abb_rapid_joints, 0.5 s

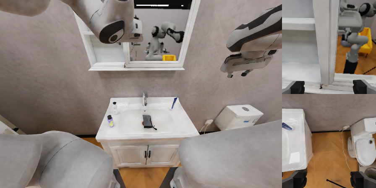R joints 2 -22 -38 -125 -21 115 22, 366 -558 429, 9 -17 -98, -9 -98 16, 60. L joints -22 -28 7 -131 48 153 -9, 522 100 585, 85 8 -51, 10 -99 1, 67. Camera -98 25 612, 83 -3 -55, -3 -100 0
T_ROB_R: MoveAbsJ [2.1,-22.5,-38.2,-124.7,-20.6,115.4,21.9], vmax, fine, tool0;
T_ROB_R: g_MoveTo 59.7;
T_ROB_L: MoveAbsJ [-21.8,-28.0,7.0,-130.6,48.2,152.7,-8.7], vmax, fine, tool0;
T_ROB_L: g_MoveTo 66.6;

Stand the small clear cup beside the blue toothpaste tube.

T_ROB_L: MoveAbsJ [-27.2,-30.0,18.3,-120.4,35.1,142.7,13.1], vmax, fine, tool0;
T_ROB_L: g_MoveTo 68.0;
